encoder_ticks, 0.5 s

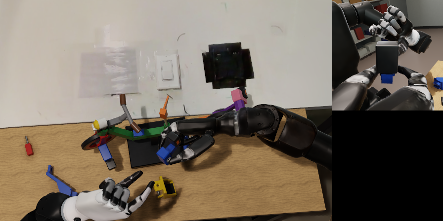R joints -68 -46 65 -3 63 4 27, 349 -8 279, -69 73 -4, 72 66 -23, 21, tips 15 89 169, 14 128 188, 6 91 124, -8 97 116, -31 110 118. L joints -29 40 -35 -28 88 -1 43, 307 40 295, 58 -81 1, -54 -38 75, 53, tips -13 86 165, -13 158 171, -3 110 116, 11 112 111, 35 114 109. Camera 139 15 1118, 35 -4 -94, -12 -99 0
1280,1527,2787,2014,2770,2095,2356,21,15,89,169,14,128,188,6,91,124,-8,97,116,-31,110,118,1722,2508,1653,1729,3051,2036,2533,53,-13,86,165,-13,158,171,-3,110,116,11,112,111,35,114,109

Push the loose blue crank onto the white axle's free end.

1280,1528,2788,2012,2768,2085,2350,0,15,89,169,14,128,188,6,91,124,-8,97,116,-31,110,118,1654,2565,1659,1692,3197,2009,2500,50,-13,87,164,-13,158,171,-3,110,116,11,112,111,35,114,109
